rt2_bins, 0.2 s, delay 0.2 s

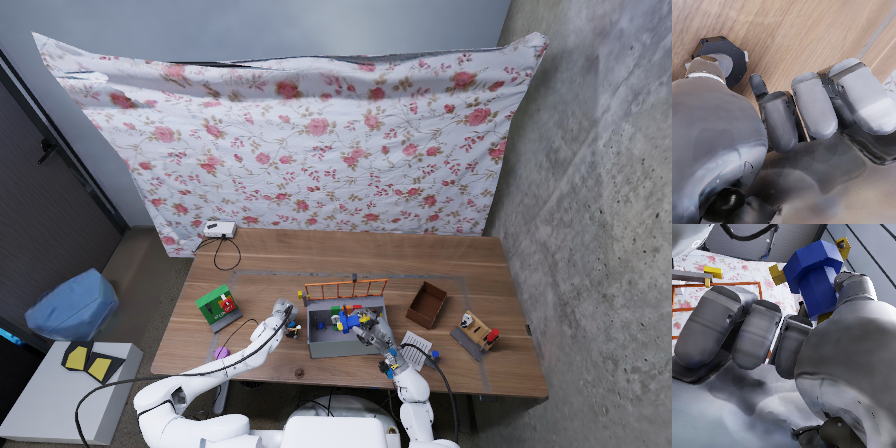R 381 -45 330, -5 89 46, -97 -16 19, 33, tips -53 -140 234, -51 -183 235, -22 -137 133, -3 -139 130, 16 -145 125. L 492 212 59, 3 41 -91, 100 -6 1, 23, tips -74 146 220, -72 176 220, -35 144 124, -15 144 123, 4 153 118. Camera -81 -19 1332, 65 3 -76, 3 -100 -2

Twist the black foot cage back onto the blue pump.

0 128 128 128 128 128 128 255 128 128 128 128 128 128 128 128 128 128 128 128 128 128 128 128 129 128 128 128 128 185 128 128 128 128 128 128 128 128 128 128 128 128 128 128 128
